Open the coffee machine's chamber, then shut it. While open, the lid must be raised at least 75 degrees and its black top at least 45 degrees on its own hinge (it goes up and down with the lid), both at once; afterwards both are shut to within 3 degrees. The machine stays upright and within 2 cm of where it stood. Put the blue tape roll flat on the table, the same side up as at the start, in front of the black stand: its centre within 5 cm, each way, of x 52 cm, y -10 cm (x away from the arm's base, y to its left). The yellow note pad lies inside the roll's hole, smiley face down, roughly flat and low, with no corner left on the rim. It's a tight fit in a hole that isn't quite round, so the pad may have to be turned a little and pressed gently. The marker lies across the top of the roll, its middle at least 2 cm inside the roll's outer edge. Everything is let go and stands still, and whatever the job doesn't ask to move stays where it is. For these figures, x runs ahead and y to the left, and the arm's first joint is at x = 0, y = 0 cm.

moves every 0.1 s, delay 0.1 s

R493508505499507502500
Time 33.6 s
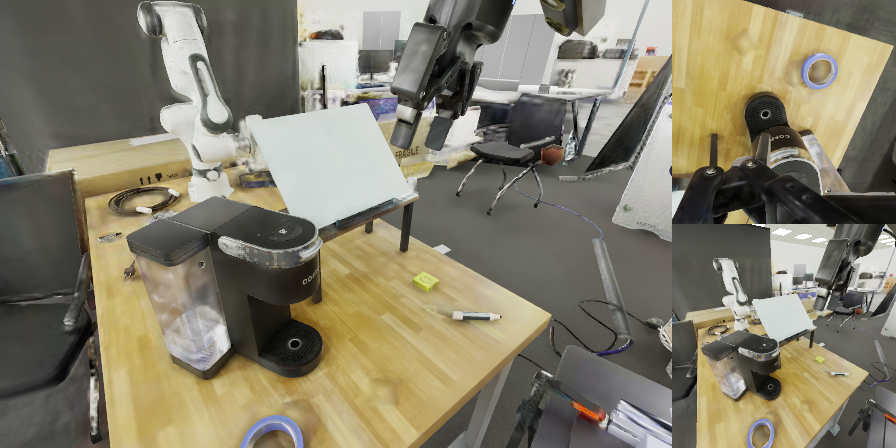C530 R518535337473596491440476423088e631471270

R486517510497515504500
R480524514496521506500
R478529516496524506500
R478530518496525506500
R478529518496525507500
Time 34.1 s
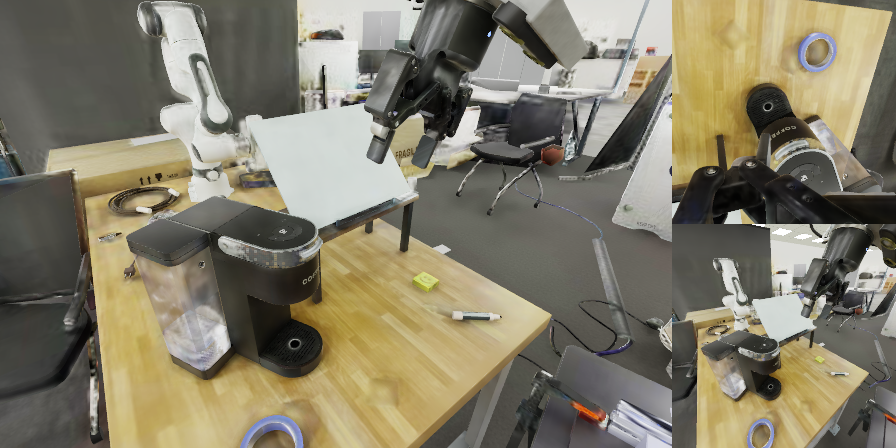C530 R513541340467594493428470437088e629470271

R478528518496526507500
R478527518496526507500
R479527518495526507500
R479527519495526507500
R479528520495526507500
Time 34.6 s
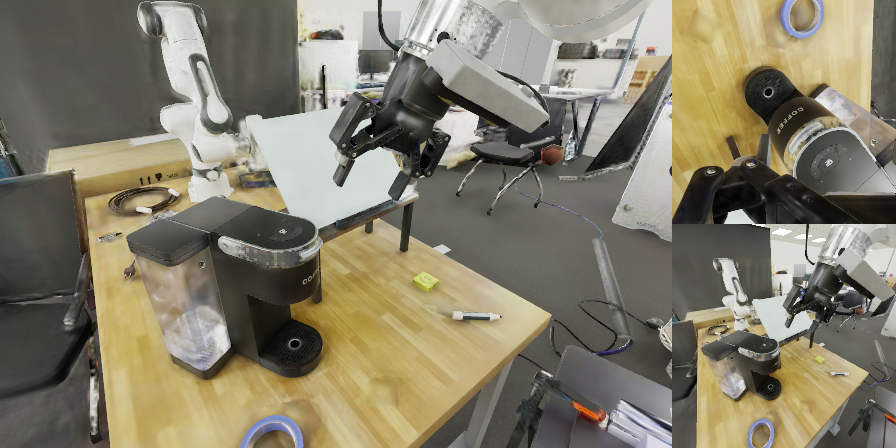C530 R504552346457590500416460464088e622468273

R479528520496526506500
R478528520496526506500
R478528519496526506500
R478528520495526507500
R478529520495526507500
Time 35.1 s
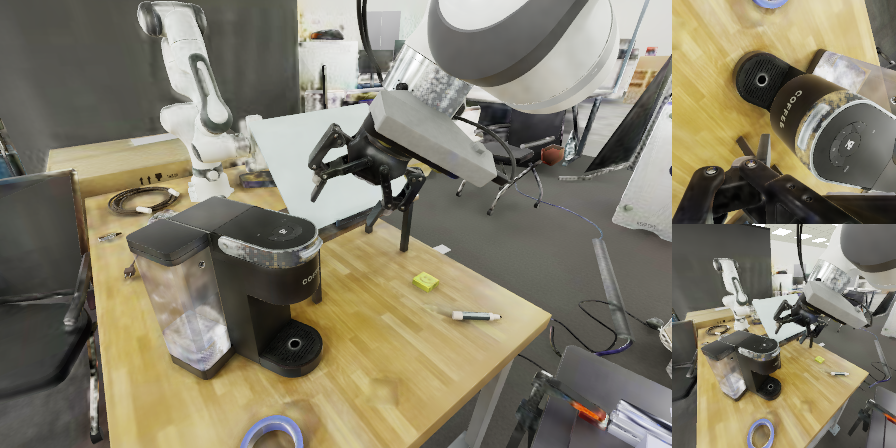C530 R496562352451587510413452494088e613466278

R480527520495524506500
R482524518496521505500
R484520516497518505500
R488512512498513504500
R488508511498511503500
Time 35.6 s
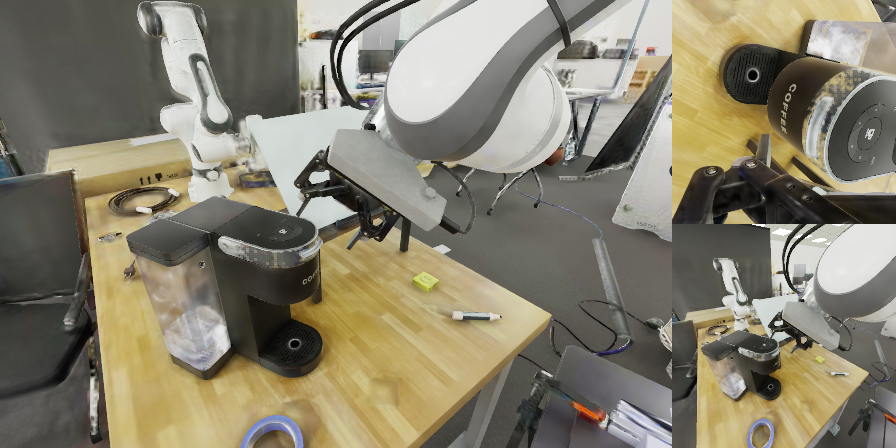C530 R490572357449584519418446519088e603465284

R489505511498510503500
R489504511498509503500
R489504511498508503500
R489505511499508503500
R489505510499508503500
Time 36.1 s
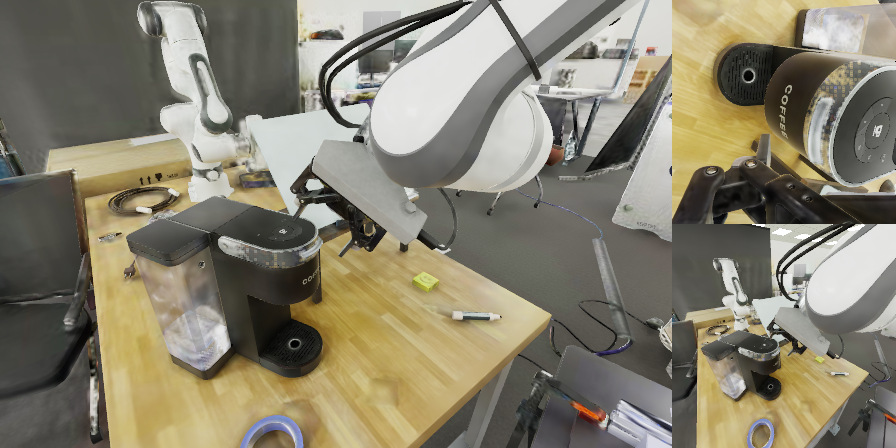C530 R487575359449583522422445529088e598465287

R489505510499508503500
R491503508499506502500
R493501508499504501500
R494498507
R495497507
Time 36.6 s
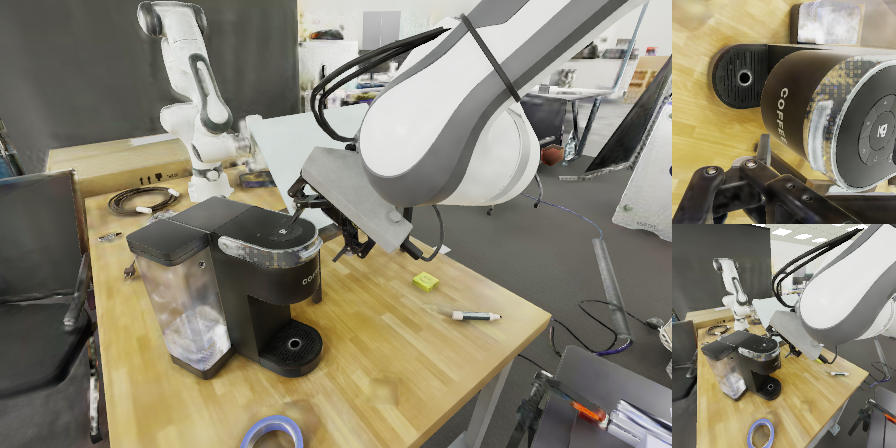C530 R486578360449583524425444535088e595466289

R496497506
R496497505
R497498504
R498499503
hold
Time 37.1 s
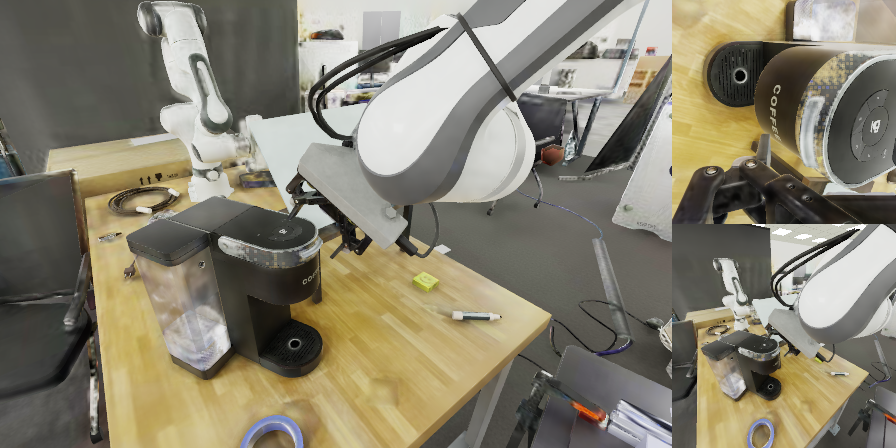C530 R485577361449582525426443536088e594466290

hold
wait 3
R493508502
R486516505500502500500
R481517508
R478517511
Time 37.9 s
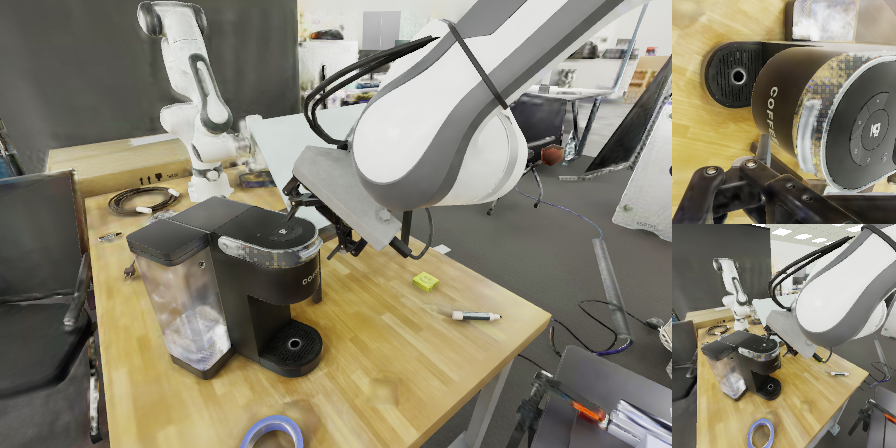C530 R483578361450583525426444536088e592466291

R481506511
R484495510
R489481507499501498500
R493472504498501496500
R492461503496501493500
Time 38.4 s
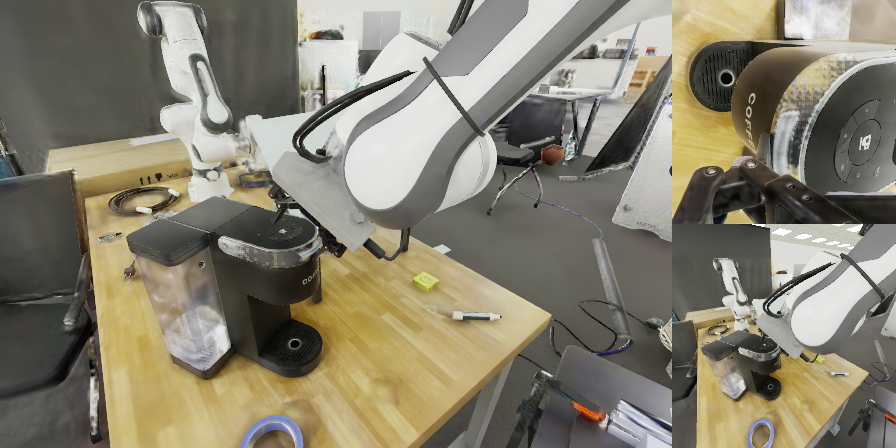C530 R477580365452584525425445538088e588467297

R489449505496500492500
R481440509496500491500
R474436512495500491500
R465441517494500490500
R461451519493500488500
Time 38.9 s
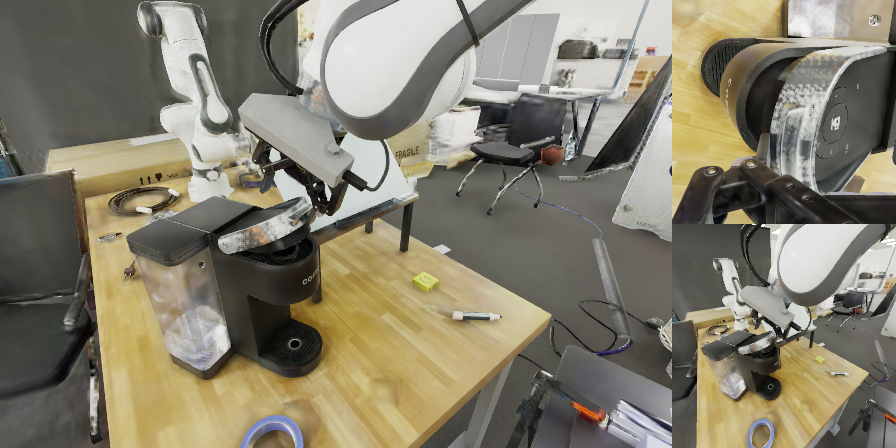C530 R474563367463591520419458541088e591467294

R458466519492500487500
R456477520491500487500
R464490514492499491500
R464495512493499492500
R467498508493499492500
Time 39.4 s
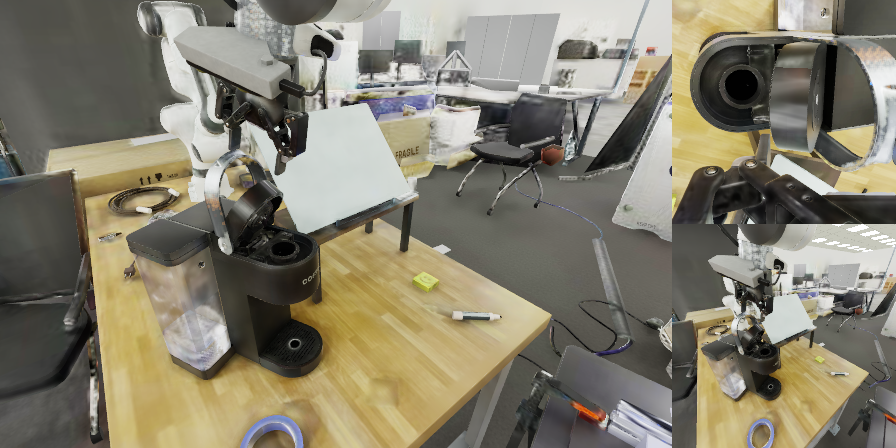C530 R463550375476596515415472544088e582470305

R467495505494498493500
R473495500495498495500
R475497499496498497500
R479499498497498497500
R480499497498498497500
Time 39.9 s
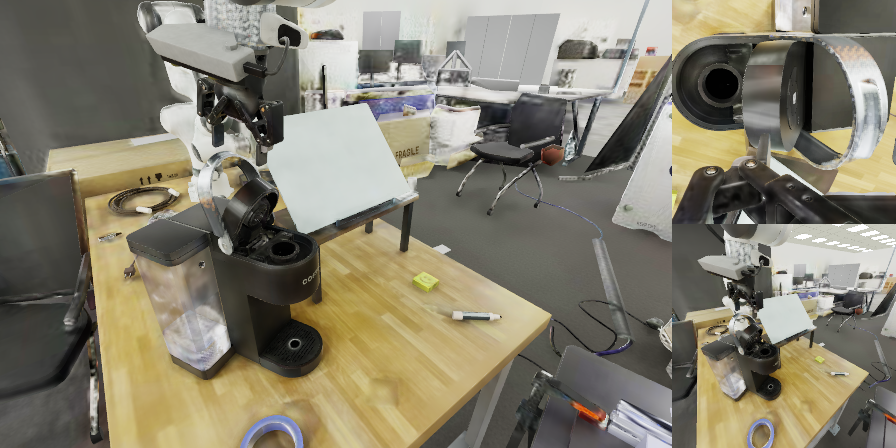C530 R456549379482598510414479546088e573476314

R482499496498498497500
R482499495498498498500
R483499495498498498500
R484499495498498498500
R486500495498498498500
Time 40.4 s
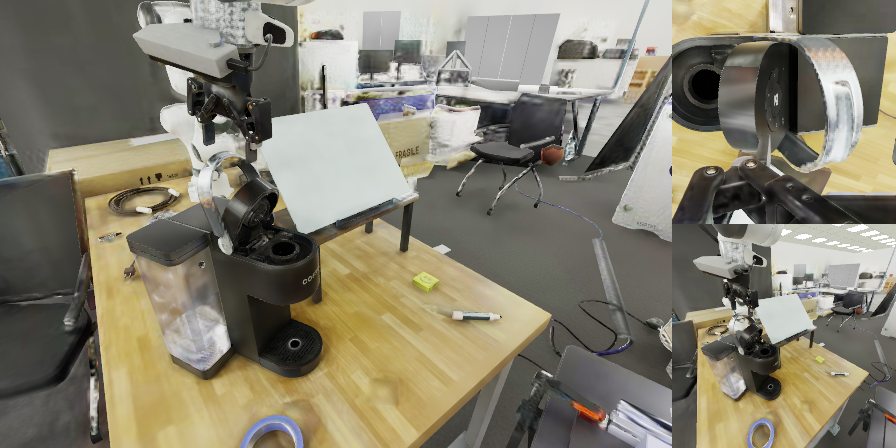C530 R451549381484598510413481546088e569480318

R488500493498498498500
R491500492499498498500
R493500491499498498500
R494499490499498499500
R495499489499497499500
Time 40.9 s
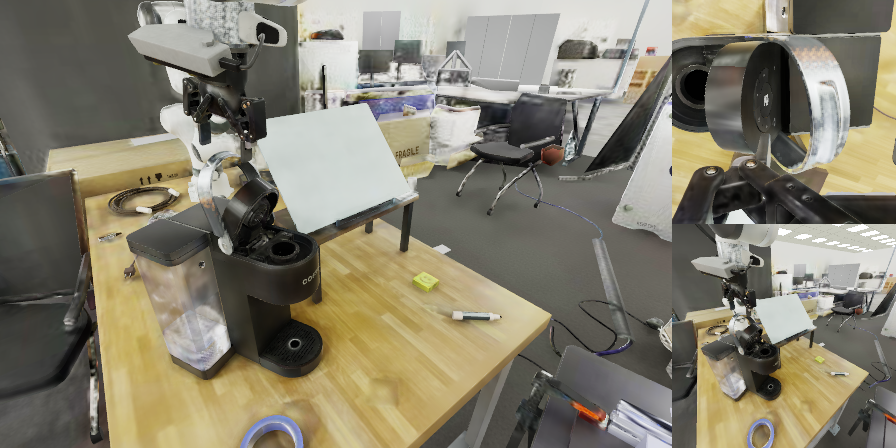C530 R450549382484598509414482547088e567482320

R495499489499497499500
R496500490
R497500493
R498500496
hold
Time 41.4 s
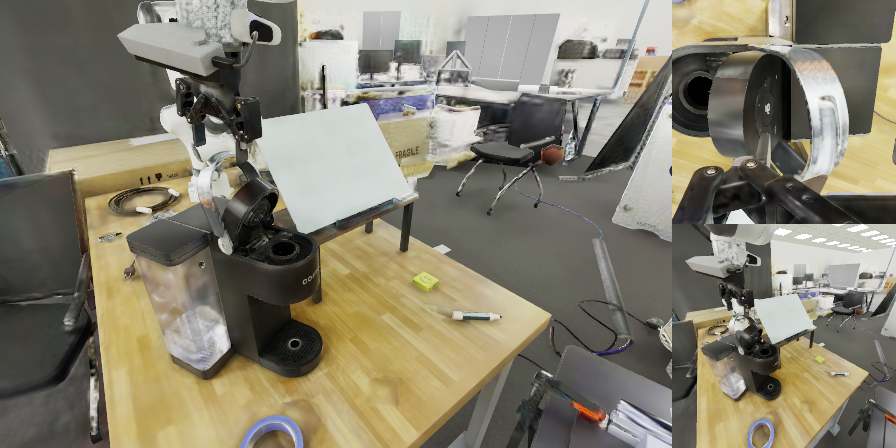C530 R448549380485599509413483545088e566483319

hold
hold
hold
hold
hold
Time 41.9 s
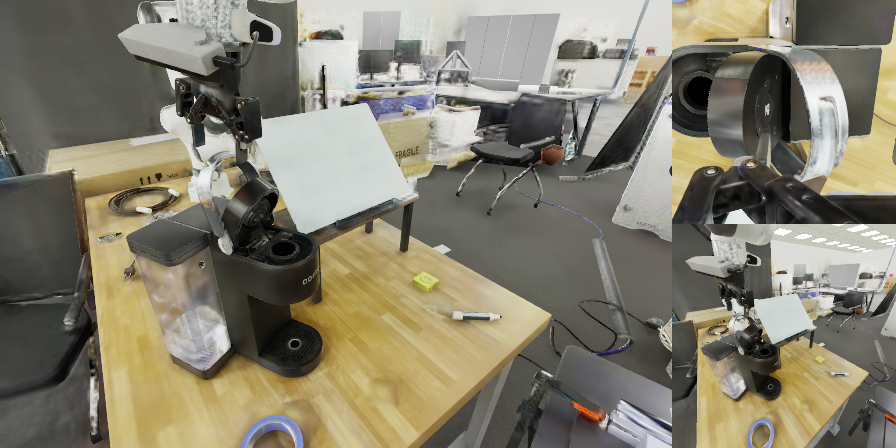C530 R448549380485599508412483545088e565483319

hold
hold
hold
R500510501500500500468
R499521501500500500468
R513518494500500500472
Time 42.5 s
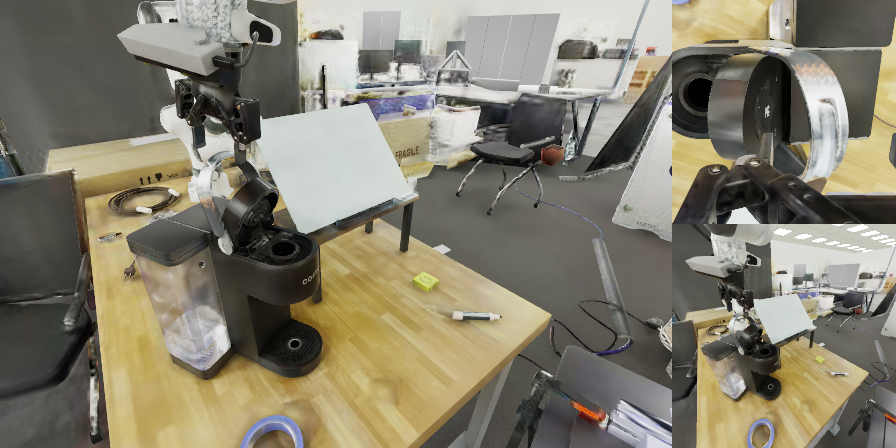C530 R448549380485599507412483545079e566483319

R526512487501500500482
R529504486501501501493
R539496482
R547493478
R548495478
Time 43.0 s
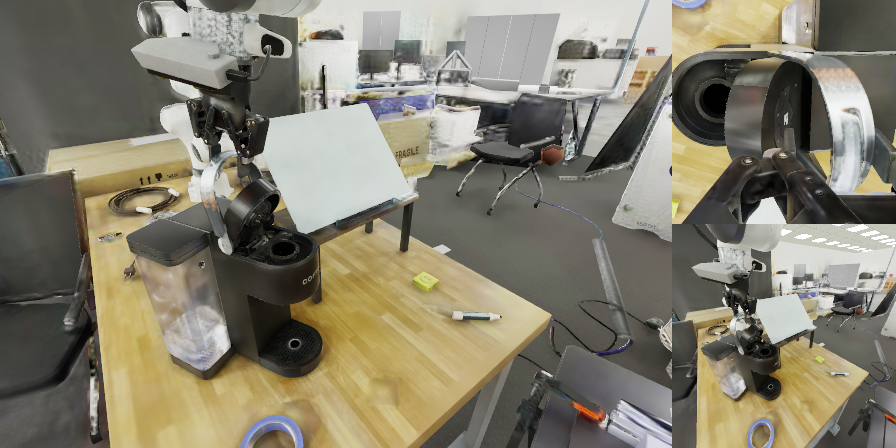C530 R453552376486599505412485545056e569479317

R552501476503500500500
R554507475503500500500
R550511477503500501500
R550518477503501501500
R550523478503501501500
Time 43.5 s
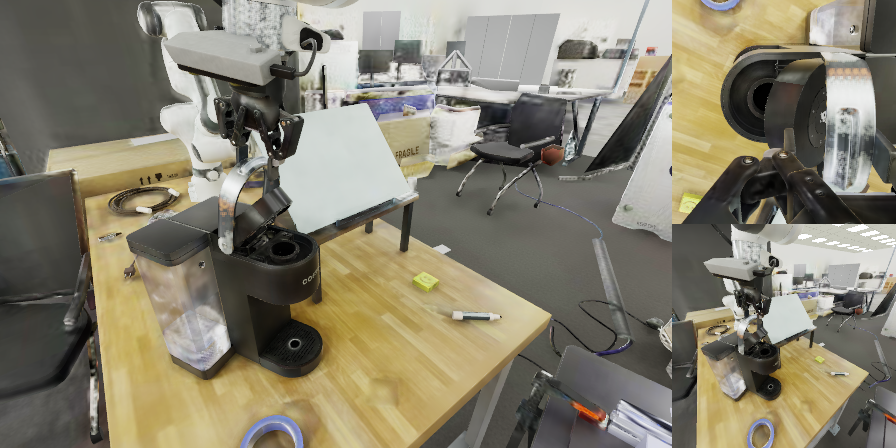C530 R467552369486599505412485545056e580471307

R547524481503501501500
R545529482503501501500
R543533483503501501500
R539532486503501501500
R535537488503501501500
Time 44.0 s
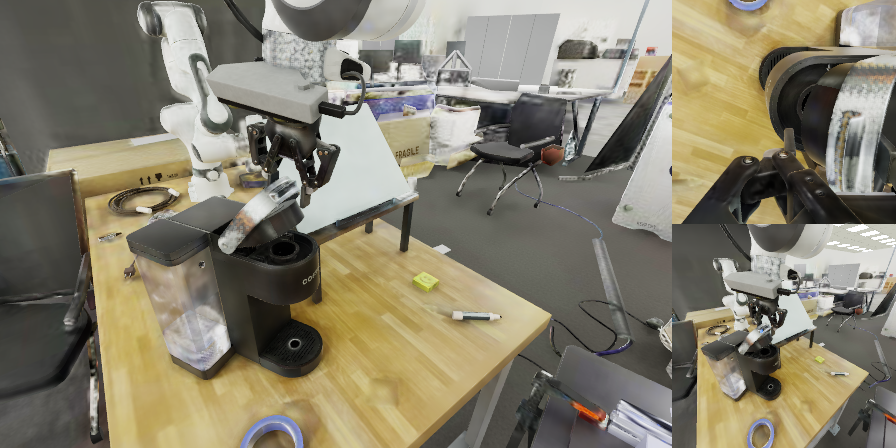C530 R479561362486599505412485545056e588468298

R532539490504501501500
R528537491503501501500
R523533493503500501500
R519528495503500502500
R514518498503500502500
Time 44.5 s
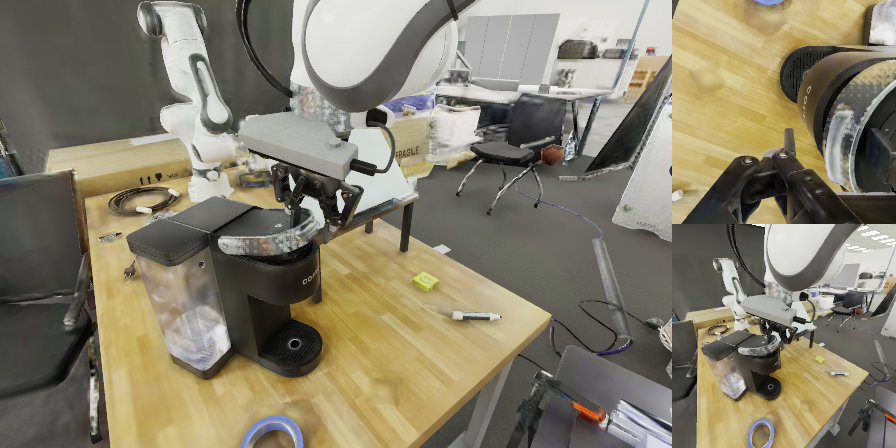C530 R486574358487599505412486545056e590467296

R511510499503500502500
R512498498
R516490496502501500500
R520484494
R523480492
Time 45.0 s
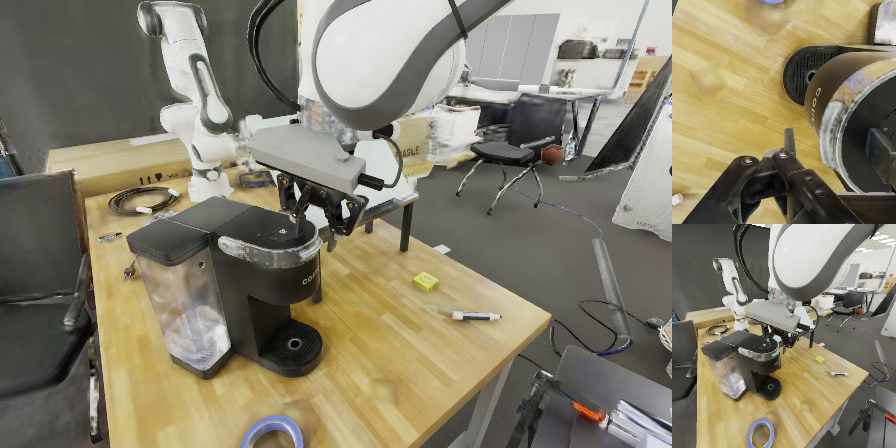C530 R488576358486599506412485545056e591467295

R522484492
R519491494
R516498495
R514502496
R512503497
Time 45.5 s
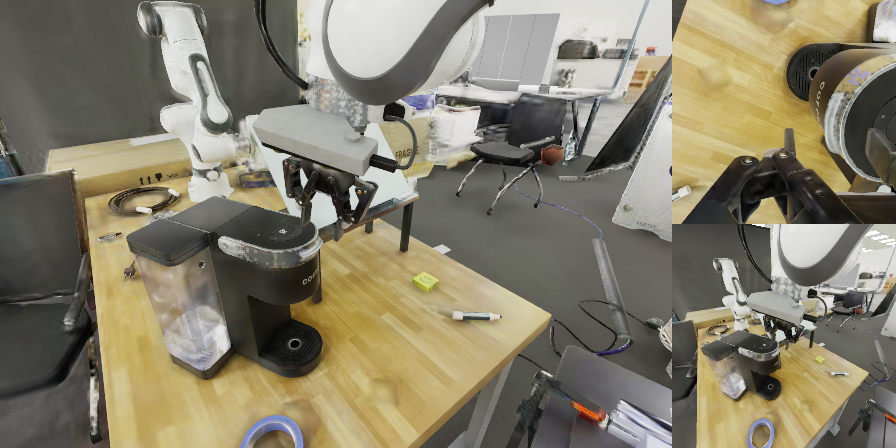C530 R490571357486599507412484545056e594466290

R511502497
R510501498
R507499499
R503499500
hold
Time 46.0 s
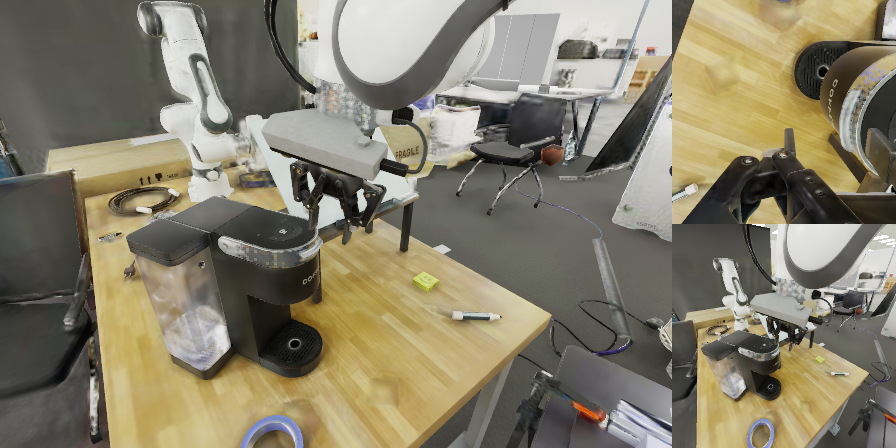C530 R494571356487599507412485545056e596466289

hold
R498501501
R497501501
R497501501
R497501501
R498501501
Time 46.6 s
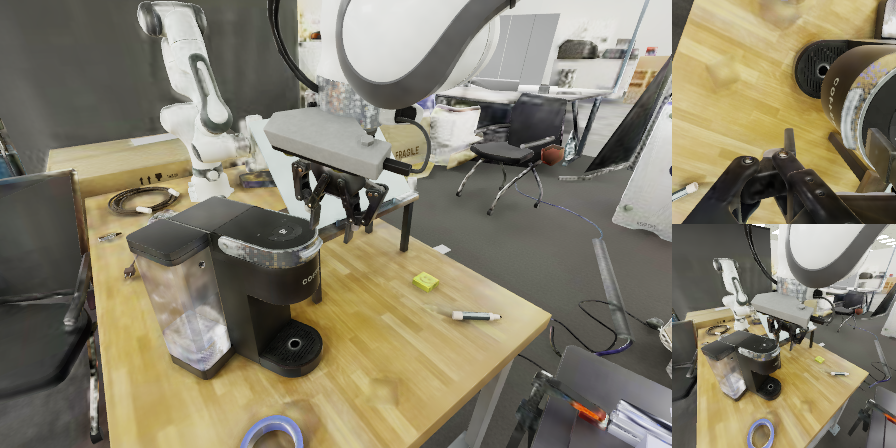C530 R494571356486599507412485545056e596466288

R498502501
R498502501
R499502500
hold
hold
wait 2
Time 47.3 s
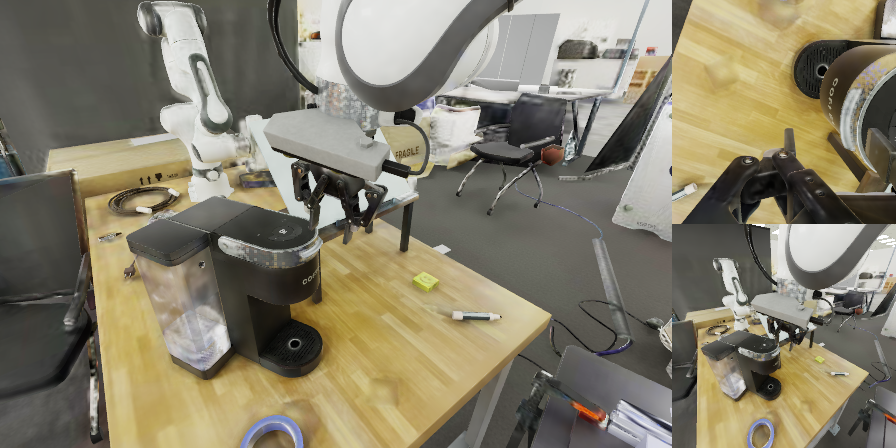C530 R494572356486599507412484545056e596466288

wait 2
R504505487499499497488
R508511474497499495488
R513516462496500493491
R513514465497501494500
R515514463497501493500
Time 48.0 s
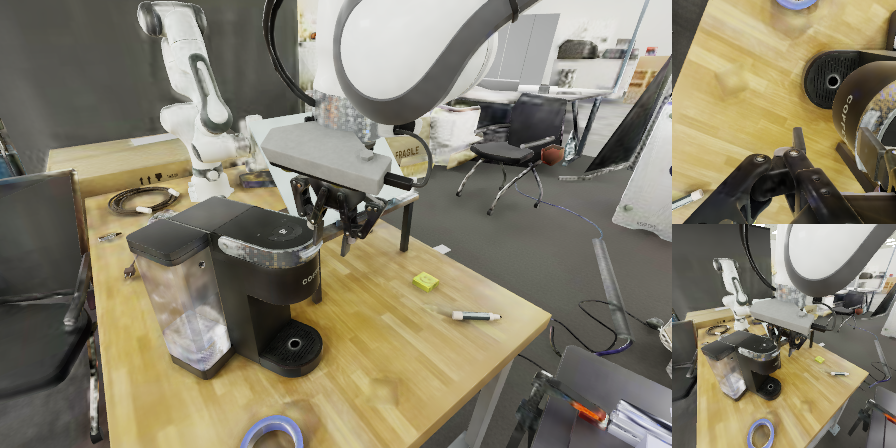C530 R494575350489599505411488544044e596466288

R516515461497502493500
R518517457497502492500
R516512465498502493500
R512516468498502494500
R507521470499503495500
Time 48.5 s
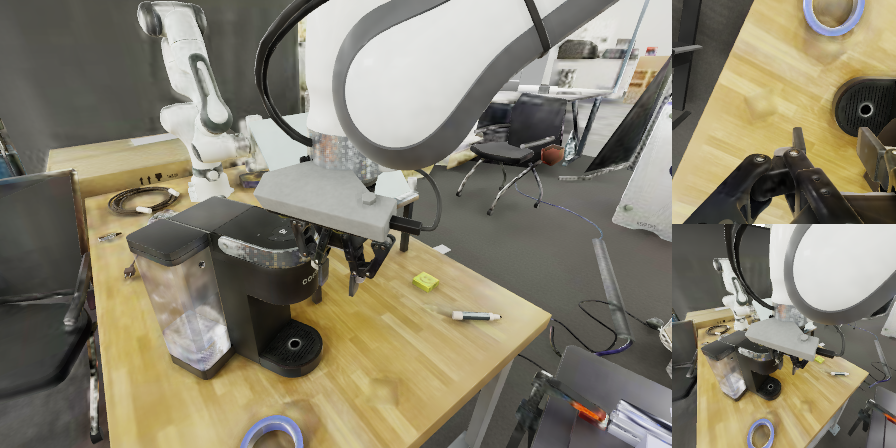C530 R497583337496600501410496543044e595466287

R504528468499503496500
R501525474499502497500
R494530479
R488534484
R484539485
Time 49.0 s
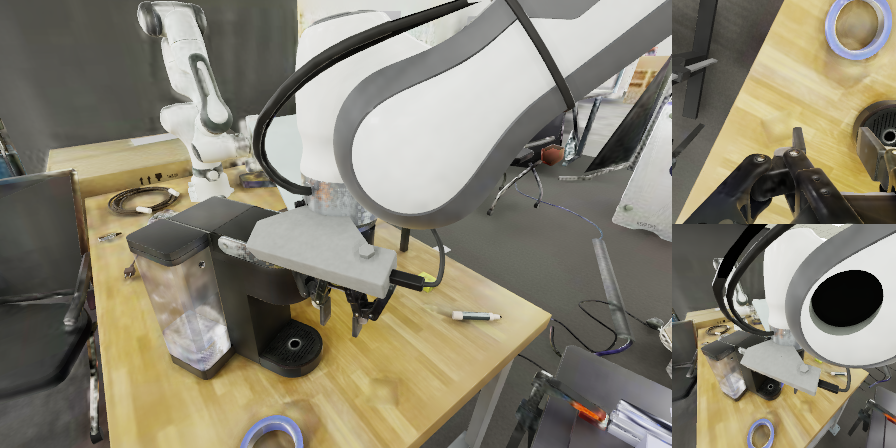C530 R497592327499600499410500544044e592466288

R487533489
R485535489
R483536489
R479539488
R481532490
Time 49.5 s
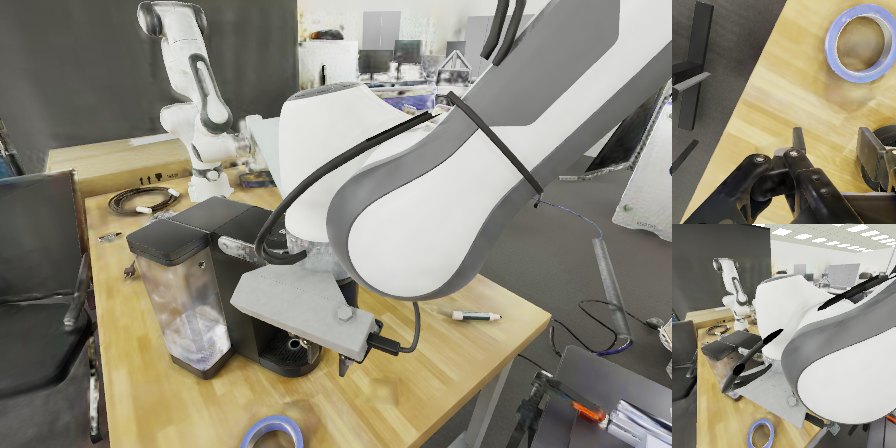C530 R493605322499600498410500544044e584468296

R479533489
R477535490
R476538490
R479533492
R481531493
